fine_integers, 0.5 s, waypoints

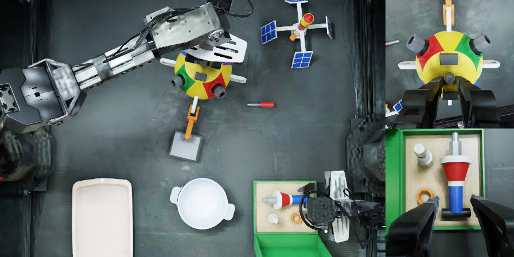R -111 -253 39, -2 58 -82, 100 2 -1, 42. L 206 -12 135, 0 1 -100, 25 97 1, 16. Camera -2 2 907, 8 1 -100, 0 -100 -1
-11120,-25275,3856,-18532,-18796,-5800,4152,20617,-1214,13492,-3884,-31161,-195,1597

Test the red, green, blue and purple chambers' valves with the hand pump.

-11041,-23989,2021,-18399,-18896,-5900,3044,20618,-1214,13492,-3895,-31148,-193,1364
